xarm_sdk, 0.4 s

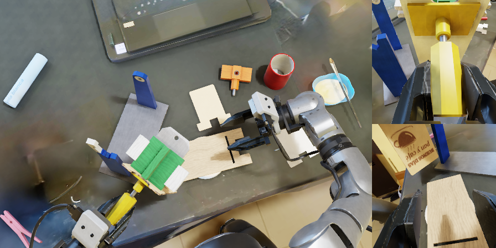R 265 -165 116, 22 94 -25, 92 -29 -27, 50. L 231 90 188, 35 -88 -33, -93 -37 0, 26. Camera 96 35 979, 26 -15 -95, -49 -87 0
right.set_servo_cartesian([265.3, -165.3, 116.5, -132.8, -68.2, 27.4])
right.set_gripper_position(538)
left.set_servo_cartesian([231.0, 89.6, 188.1, 179.7, -70.7, -68.0])
left.set_gripper_position(277)

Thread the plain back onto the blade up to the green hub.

right.set_servo_cartesian([268.0, -199.9, 90.4, -164.8, -57.3, 58.8])
right.set_gripper_position(529)
left.set_servo_cartesian([212.1, 92.5, 178.7, 129.5, -63.1, -20.0])
left.set_gripper_position(0)
